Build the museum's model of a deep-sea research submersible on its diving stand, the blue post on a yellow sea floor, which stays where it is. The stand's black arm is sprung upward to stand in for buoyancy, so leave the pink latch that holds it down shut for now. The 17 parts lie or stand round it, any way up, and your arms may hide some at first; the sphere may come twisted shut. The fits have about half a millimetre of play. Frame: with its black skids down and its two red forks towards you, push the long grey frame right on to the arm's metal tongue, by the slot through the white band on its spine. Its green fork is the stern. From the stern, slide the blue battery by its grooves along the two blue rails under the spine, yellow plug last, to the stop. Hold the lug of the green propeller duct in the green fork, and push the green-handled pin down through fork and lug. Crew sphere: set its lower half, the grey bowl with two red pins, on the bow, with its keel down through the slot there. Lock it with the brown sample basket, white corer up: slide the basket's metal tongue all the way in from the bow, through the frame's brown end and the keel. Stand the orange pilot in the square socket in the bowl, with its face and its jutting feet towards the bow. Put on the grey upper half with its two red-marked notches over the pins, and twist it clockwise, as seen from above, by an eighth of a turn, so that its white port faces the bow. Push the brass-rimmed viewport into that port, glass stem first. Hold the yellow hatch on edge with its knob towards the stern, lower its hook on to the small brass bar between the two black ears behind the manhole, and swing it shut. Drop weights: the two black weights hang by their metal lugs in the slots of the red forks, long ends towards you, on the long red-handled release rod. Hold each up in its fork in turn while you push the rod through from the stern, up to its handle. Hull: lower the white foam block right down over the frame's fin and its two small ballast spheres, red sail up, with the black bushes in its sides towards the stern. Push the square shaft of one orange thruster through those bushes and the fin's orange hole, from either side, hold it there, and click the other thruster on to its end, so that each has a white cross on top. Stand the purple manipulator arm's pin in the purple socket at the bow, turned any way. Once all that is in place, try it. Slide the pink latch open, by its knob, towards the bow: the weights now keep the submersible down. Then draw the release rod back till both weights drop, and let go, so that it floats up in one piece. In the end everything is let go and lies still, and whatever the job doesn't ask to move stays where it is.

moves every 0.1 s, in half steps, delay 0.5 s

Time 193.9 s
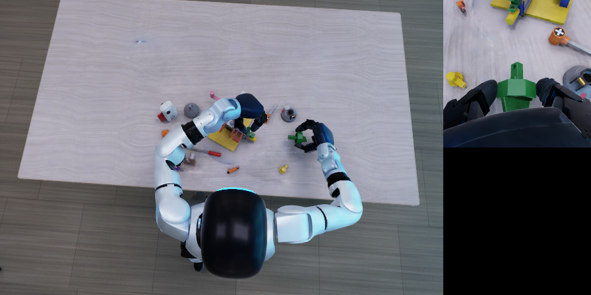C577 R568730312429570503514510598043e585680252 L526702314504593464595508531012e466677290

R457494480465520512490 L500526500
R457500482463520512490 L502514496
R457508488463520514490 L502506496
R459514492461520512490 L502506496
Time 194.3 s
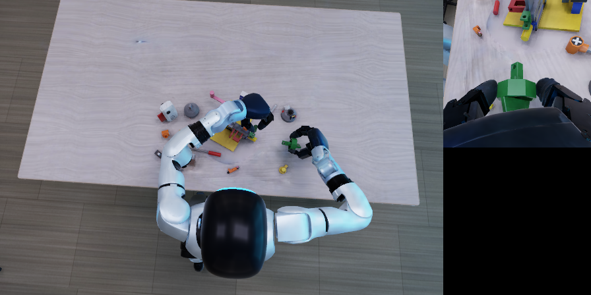C577 R560727306424566498522527594043e586675251 L531707317508595471596500528012e470679290

R462524506461520512490 L502506496
R467528514463518510490 L502506496
R480526509472514506490 L502506496
R488524509480510503490 L502506496
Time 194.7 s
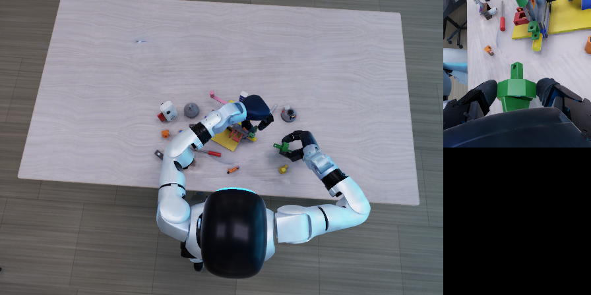C577 R552727304419559495529547583043e585677255 L531709317508595471596500528012e471680289

R489518513486508503490 L500504496
R485516517488506503490
R487514513488504503490
R494510508492502500490
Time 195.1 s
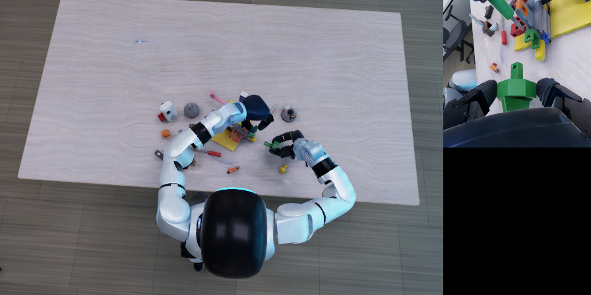C577 R545730306415552492533565569043e580682263 L531709317508595471596500528012e471680289

R492506506
R488502507
R484500509
R485500511
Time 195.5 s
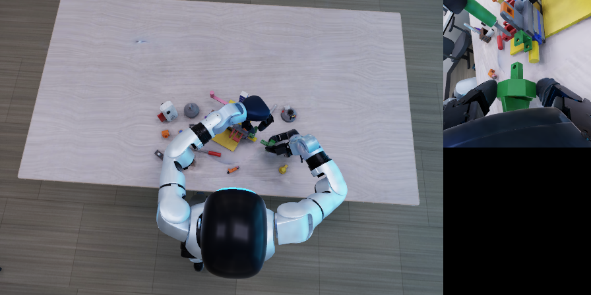C577 R543733309413549492534570562043e576685267 L531710317508595471596500528012e471680289

R488500509
R494500504
hold
R496498502
